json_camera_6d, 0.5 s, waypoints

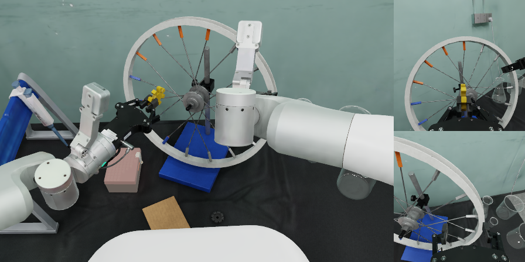R 117 -79 833, 24 -23 94, 97 8 -22, 65. L -98 -60 829, 58 -62 53, 81 48 -32, 9. Camera 890, -3 -67 -74
{"right": {"position": [0.117, -0.079, 0.833], "rotation": [0.024, -0.969, -0.245, 0.971, 0.080, -0.223], "gripper": 0.065}, "left": {"position": [-0.098, -0.060, 0.829], "rotation": [0.059, -0.623, -0.780, 0.814, 0.483, -0.324], "gripper": 0.009}}

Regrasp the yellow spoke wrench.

{"right": {"position": [0.083, -0.053, 0.817], "rotation": [0.267, -0.931, -0.250, 0.963, 0.253, 0.089], "gripper": 0.066}, "left": {"position": [-0.080, -0.027, 0.823], "rotation": [-0.167, -0.526, -0.834, 0.716, 0.517, -0.469], "gripper": 0.000}}
